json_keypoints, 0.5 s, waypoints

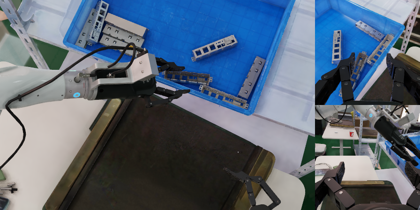R 392 -72 530, 23 97 -11, 97 -22 14, 99. L 637 72 436, 58 -69 -43, -80 -58 -16, 54. Camera 223 -41 1285, 36 16 -92, 40 -92 0
{"right": {"points": [364.0, -187.7, 542.9, 334.7, -58.8, 521.5, 449.3, -84.6, 538.3]}, "left": {"points": [567.3, 154.3, 487.7, 607.5, 50.4, 429.8, 666.6, 92.8, 441.6]}}

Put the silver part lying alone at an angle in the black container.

{"left": {"points": [678.8, 128.5, 460.4, 740.1, 47.5, 387.1, 786.9, 99.2, 404.4]}}
